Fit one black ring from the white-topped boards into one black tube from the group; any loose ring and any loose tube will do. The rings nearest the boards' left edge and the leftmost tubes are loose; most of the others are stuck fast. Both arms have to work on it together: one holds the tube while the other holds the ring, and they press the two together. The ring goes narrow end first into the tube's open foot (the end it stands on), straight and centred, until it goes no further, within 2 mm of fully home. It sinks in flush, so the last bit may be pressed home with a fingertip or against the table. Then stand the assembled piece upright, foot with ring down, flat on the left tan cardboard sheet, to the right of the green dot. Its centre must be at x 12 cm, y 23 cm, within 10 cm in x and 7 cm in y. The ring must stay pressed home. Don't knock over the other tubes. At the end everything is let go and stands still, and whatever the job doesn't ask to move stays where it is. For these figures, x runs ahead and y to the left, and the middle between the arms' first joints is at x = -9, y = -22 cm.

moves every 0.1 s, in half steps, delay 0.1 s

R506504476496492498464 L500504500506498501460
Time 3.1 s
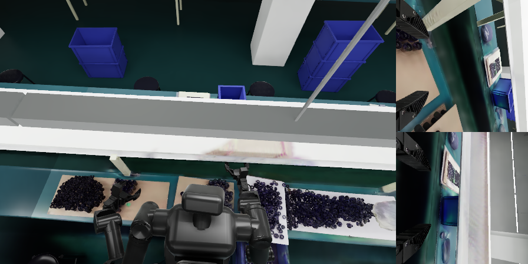C559 R564829398489522597599501511106e575792252 L398836352535559572590500456105e419775235

R511510452492484494464 L503508499511496501460
R521516432489480490468e577462454 L504516497515492501460
R519516427488478492483e581454456 L503516499517492502464e505490487
R517516432488478492500 L504518497515492501480e489484486
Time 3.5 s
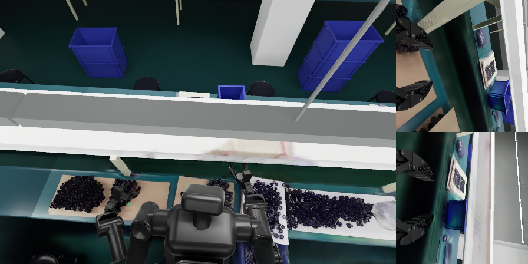C559 R566830389479528594597499522072e583788246 L398837353531552579592505460065e422776234

R517516432488480492500 L506520492513494502489
R519514429489480490500 L508520493515494501500
R519514431488480492500 L505518498517492502500e499500502
R519516431488478492500 L503518499518492500500e489498503
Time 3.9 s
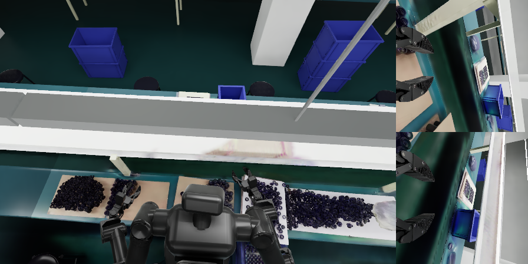C559 R569833375467536587593496537070e594779239 L398840352526543586593512466051e424776233

R520514430489478490500 L508522493515494501500
R520516430488480492500 L505522494515492501500
R519514429488480492500 L504516500518492500500e496512516
R519516427488478492500 L502518501518492500500e485510521
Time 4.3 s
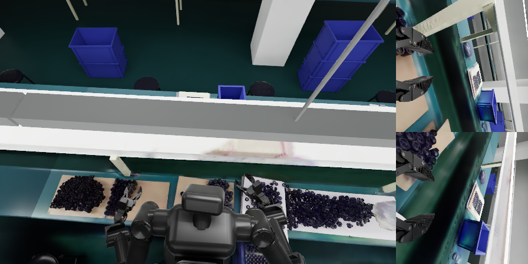C559 R572836361456545578586494551070e602770234 L399842352521532593595517473050e425778235

R519514431488478492500 L506520496515494501500
R522516430487480491500 L508520497515494501500
R521516428487478491500 L506518501517492502500e500526536
R518516430488478492500 L504518502517492502500e492524541
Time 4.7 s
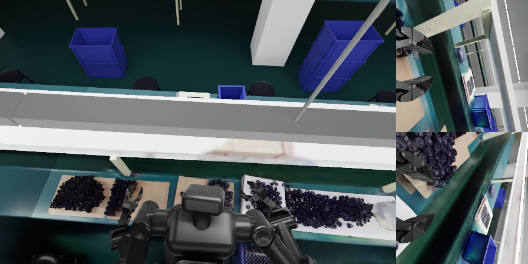C559 R576838348447553566576495565070e608761231 L399845352515520597596521481050e425782240

R522516430489480490500 L507518499517494502500
R522516426489480490500 L504518500517492502500
R520516430488480492500 L504518502515492501500
R520518430488478492500 L503514504513494500500e496526565
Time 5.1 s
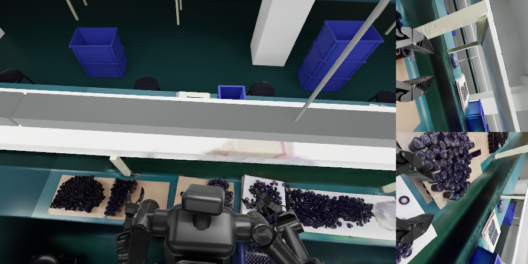C559 R579841334442561554565495576070e612753229 L400848351510508599596525489050e425787250

R521518428488478492500 L503512504511496501500e492522568
R522518430488480492500 L504512502508498502500
R519524433488480492500 L503508504
R518528439488482492500 L500504504
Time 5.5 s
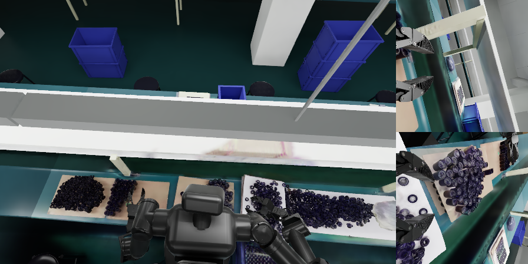C559 R582844320438568540552498585070e615748229 L400850351507500600596526493050e425792262

R513526448490484493500
R510520458494488495500
R506514471495492497500
R503518481496496500500
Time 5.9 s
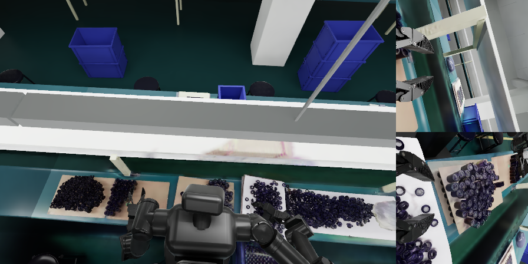C559 R585848311437572530544501590070e617745230 L400850351507500600596526494050e425793264

R501520489498496499500
R500522491
R498516495
R500514496498498499500
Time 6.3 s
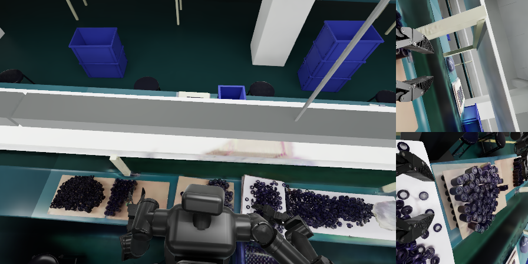C559 R585852309437573527542502591070e617746231 L400850351507500600596526494050e425793264

R500512496
R502512496
R500512496
R500512496498498499500
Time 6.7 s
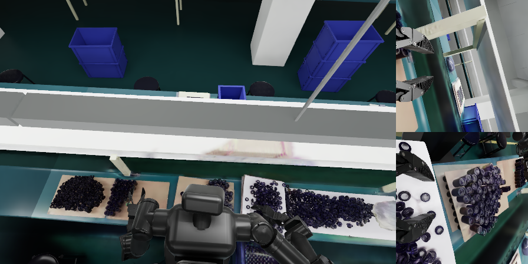C559 R585854308437573526541502591070e617747232 L400850351507500600596526494050e425793264

R499506497
hold
hold
hold
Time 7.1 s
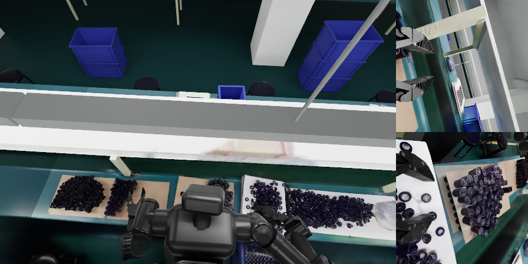C559 R585855307437574525540503591070e618748232 L400850351507500600596526494050e425793264

R497506501500500500469
R494510504502500501469
R494512504500500500476
R494512504500500500491
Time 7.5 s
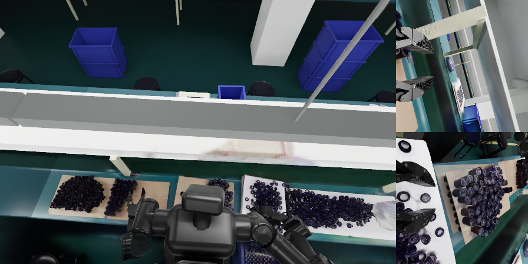C559 R584856308437573525540503592045e617749233 L400850351507500600596526494050e425793264

R495512504
R496512503
R496512503
R496514503
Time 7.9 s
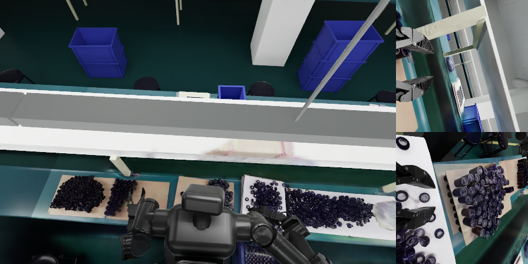C559 R583859308437574525540503592040e617751234 L400850351507500600596526494050e425793264

R497512501
R497512501
R497514501
R499512502
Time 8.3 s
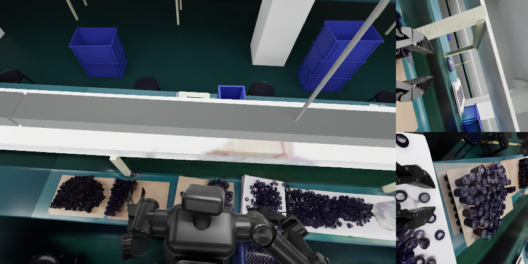C559 R582861308437574525540503592040e617753235 L400850351507500600596526494050e425793264

R499510502
R499508502
R500500500
hold
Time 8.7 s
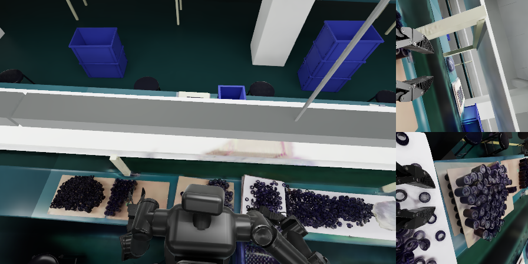C559 R582863308437573525539503592040e617754235 L400850351507500600596526494050e425793264

hold
hold
hold
R500496500
hold
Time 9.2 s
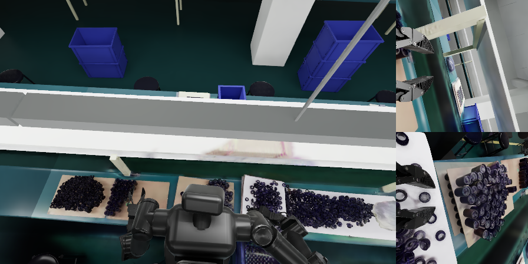C559 R582862308437573525540503592040e617754235 L400850351507500600596526494050e425793264

hold
hold
hold
R500500500500498500472
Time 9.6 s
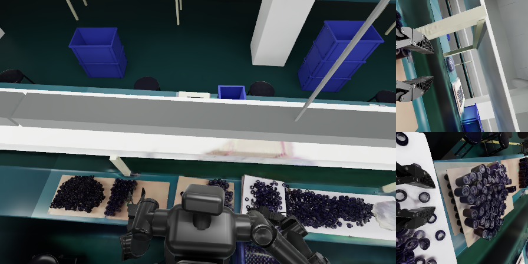C559 R582862308437573525540503592040e617753235 L400850351507500600596526494050e425793264

R500500500500498500472
R500500500500500500479
R500502500500500500491
R500502500500500500491
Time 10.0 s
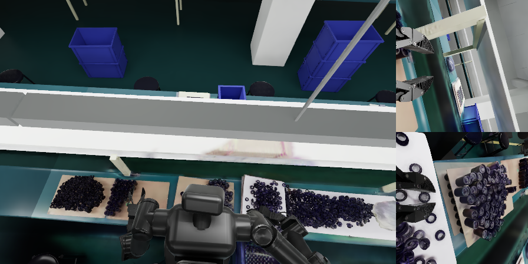C559 R582862308437573525540503592022e617753235 L400850351507500600596526494050e425793264

R500500500500500500491
R501476512
R501450525
R489438535
R476440535500496500490
R467440533
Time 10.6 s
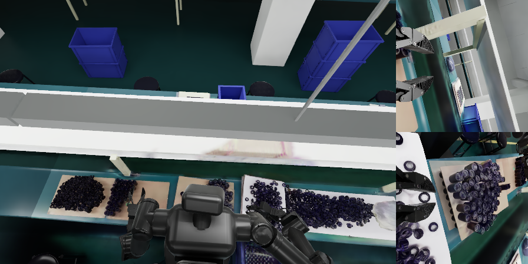C559 R581853314437574525540503592022e619749235 L400850351507500600596526494050e425793264

R480460521
R463478515502496501490
R443486516501494503490
R427482523503492504490
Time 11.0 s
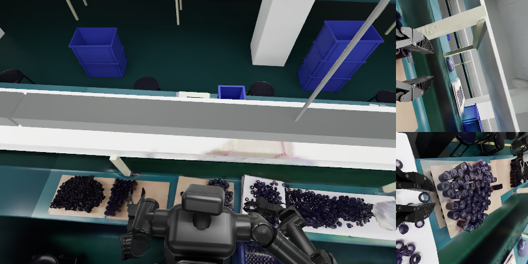C559 R575846318436573524538503592022e620747235 L400850351507500600596526494050e425793264

R452488518
R450492515501496503490 L507500499
R438496516501494503490 L513500500
R423492519503492504490 L517502497
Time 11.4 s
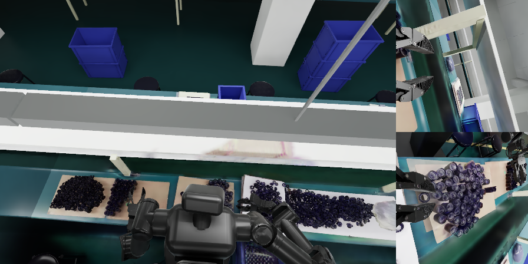C559 R564845321434572522535503594022e621749238 L401850352507500600596526493050e426792264

R449494512 L511502497
R449494512502496501490 L515502497e494494486
R438498516502494501490 L522502496e497494480
R422492521503492504490 L539506495
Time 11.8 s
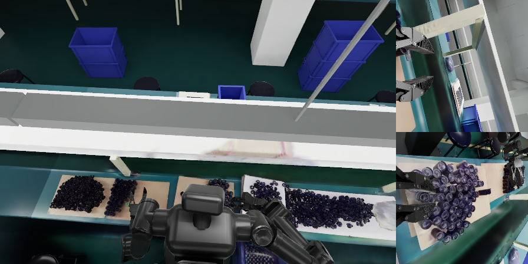C559 R553844324433572520532503595022e621753242 L404850351506499600596526495050e426792261

R450494515 L524504497
R448492514501496503490 L521500498
R438496516501496503490 L527500496
R422490521503494504490 L537502494e503492477
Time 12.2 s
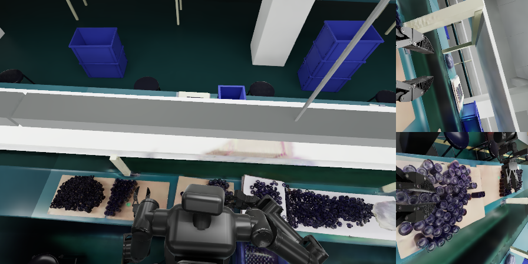C559 R541844326432571518529503596022e620759247 L410850351507500600596526493050e427791257

R447492516 L521500495e492492485
R445492515503494504490 L531502496
R437496517501494503490 L536504496
R423492519503494504490 L540502496
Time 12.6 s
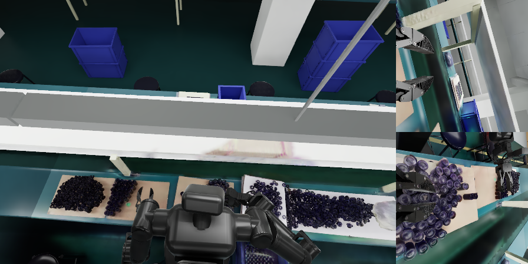C559 R530843329430570516525503597022e616766251 L416850351507500600596526493050e428790254

R447492516 L521500498e493492487
R446492513501494503490 L522500496e488492489
R438496516502494501490 L536502496
R423492519503494504490 L546504494
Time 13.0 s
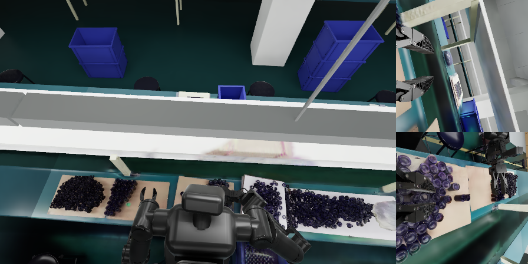C559 R518843332429569515522502598022e611774256 L421850350506500600596526494050e428789251

R447494511 L527502496
R448496514501496503490 L522502496e490494493
R440498516500494500490 L529500497e487492491
R424494517501494503490 L547502495
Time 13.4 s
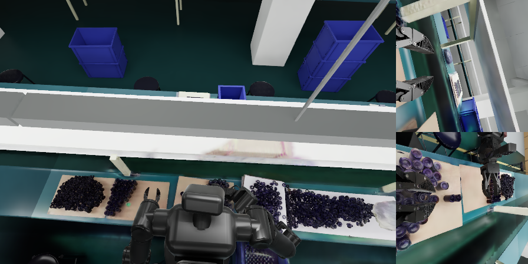C559 R507842335428568513519502598022e604781261 L427850350505499600596526495050e430789249

R450494515 L531502496
R450496510501496503490 L526502498
R441498515502494501490 L530502498e491496495
R424494517501492503490 L539500495e489494495
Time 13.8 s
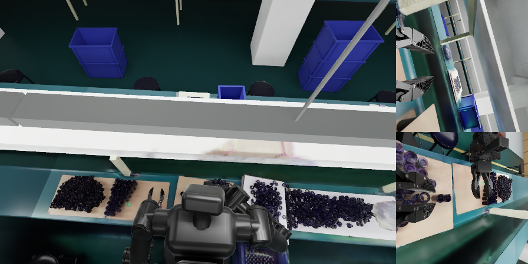C559 R495842338427567511516501599022e597787268 L433850350506500600596526494050e430788248

R451496513 L531500496
R451496513501496503490 L530502495
R441498515502496501490 L527502496501498498500
R424494517501494503490 L533502497e493498501
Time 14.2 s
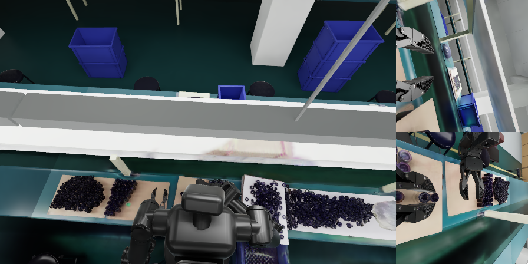C559 R484841340426566509513501599022e589791274 L439850349506500600596526494050e429787247

R449496512 L523500498e479496502
R453498512502496501490 L522500500
R441502515502494501490 L521500499
R425496515501494503490 L521500499
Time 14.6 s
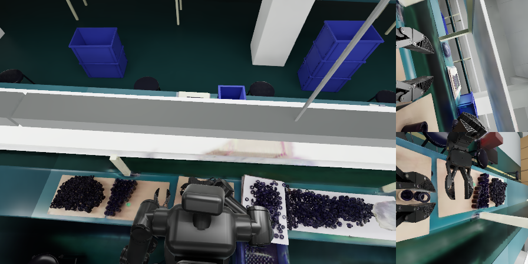C559 R472840343424565507510501600022e581794281 L443850349506499600597525494050e428787248

R452498511 L514500498e487496500
R451500508 L506502496e478496504
R445504510500498500490 L504500500
R437498508e465496543 L506500501
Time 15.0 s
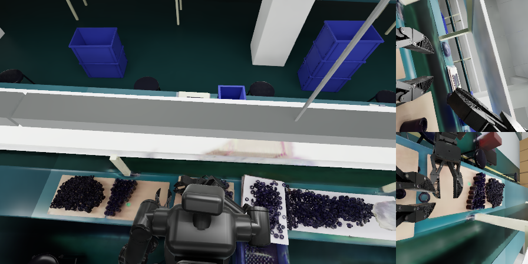C559 R461840345424564506508501600022e572795286 L445850348506499600597525494050e426787248

R453500509e476494542
R474502507 Le485496503
R477502502 Le482496504
R477504502
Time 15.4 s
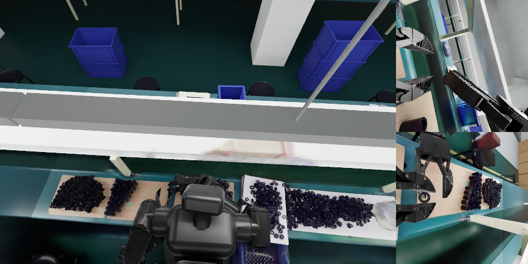C559 R452840346423564505507500600022e566794292 L445850348506499600597525495050e425787249

R476500503
R482502504503498499490e496492525
R485502503e502492528
R489502503 Le482496504
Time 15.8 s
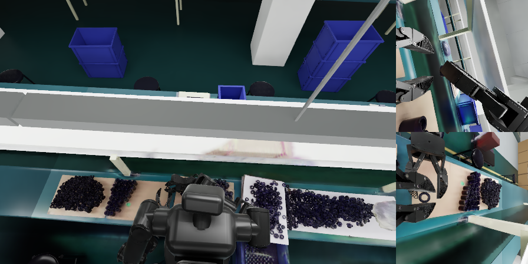C559 R448840346423564505506500600022e564794295 L446850348506499600597525494050e424787249

R490502502 Le482496504
R488500501
R488502501
R491502500e504492522
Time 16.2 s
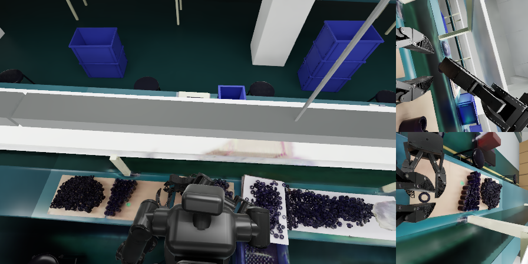C559 R446841347424564505506500600022e563793297 L446850349506499600597525494050e423787250

Re508492520
R504502505
R504502502
hold
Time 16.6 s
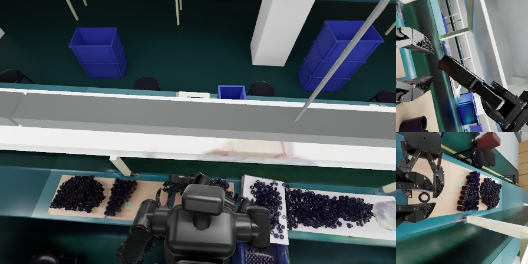C559 R445841347423564505506499600022e563793299 L446850348506499600597525494050e422787250

hold
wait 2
L502498501500500500466
L505494503500500500466
L505494503500500500473
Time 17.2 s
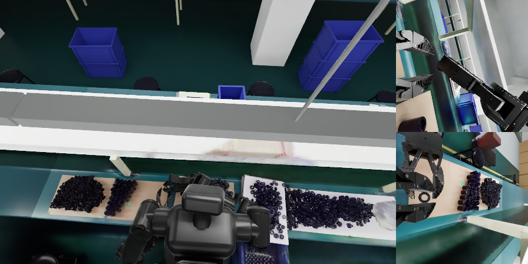C559 R445841347424564505506499600022e564792299 L446850349506499600597525495034e422786250

L503494499497500501490
L501494498
L501492498
L501492498
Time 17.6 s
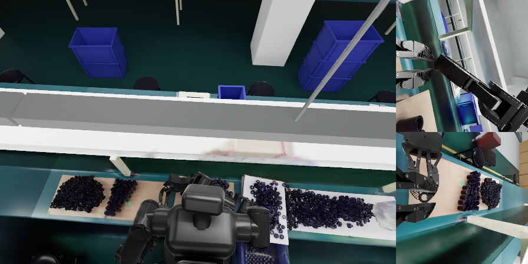C559 R445841347424564505506499600022e564792299 L447848349506500600597525494017e422785248

L501492498
L501494498e488496501
L500494500e487496503
L504492500
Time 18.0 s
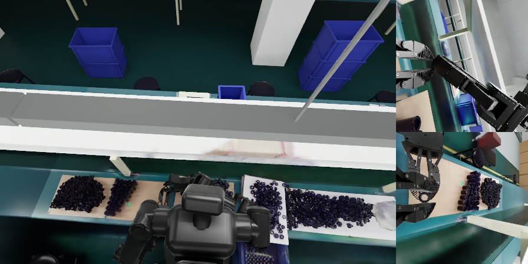C559 R445841347424564505506499600022e564792299 L447847349505500600596526495017e420784247

L505492498
L505490498
L500500500
L500500500500500500500
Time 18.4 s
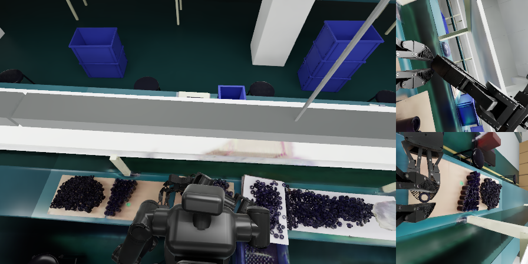C559 R445841347423564505506499600022e564792299 L447847349505501600596526495017e419783246

hold
hold
hold
hold
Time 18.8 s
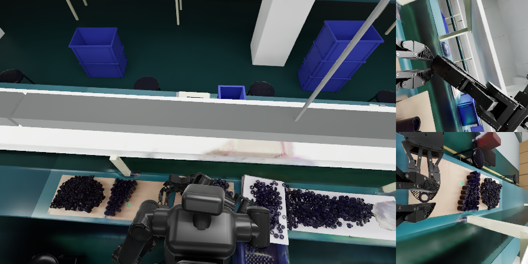C559 R445841347424564505506499600022e564792299 L447847349505501600596526495017e419783246

L500498500500500500515
L500498500500500500515
L502498501500500500512
L503500499500500500505
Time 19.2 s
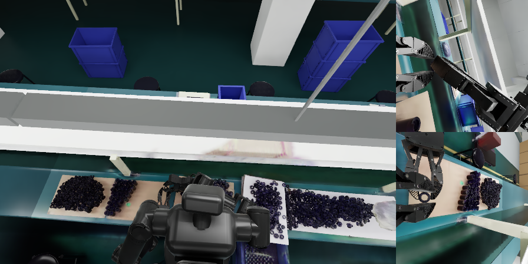C559 R445841347424564505506499600022e564792299 L446847349505501600596526495028e419783246

hold
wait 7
L502500501
hold
hold
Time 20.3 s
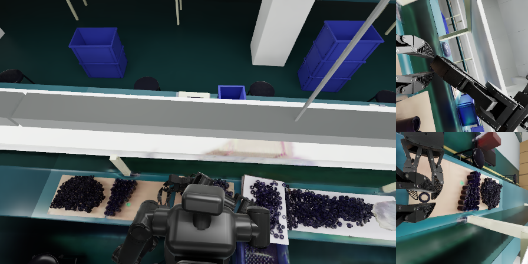C559 R445841347424564505506499600022e564792299 L447847349505501600596526495031e419783246

hold
hold
hold
L503500499
L504500500
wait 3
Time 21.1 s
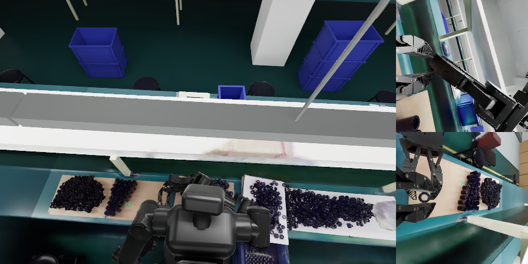C559 R445841347424564505506499600022e564792299 L447847349505501600596526495031e420783246

hold
L500500500500500500495
L500500500500500500495
L500500500500500500490
L500500500500500500490
L500500500500500500491
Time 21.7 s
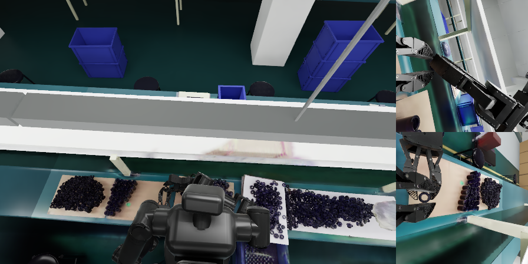C559 R445841347424564505506499600022e564792299 L447847349505501600596526495024e420783246

L500500500500500500495
L500500500500500500495
L500500500500500500495
L500500500500500500505
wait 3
R500500500499500502519
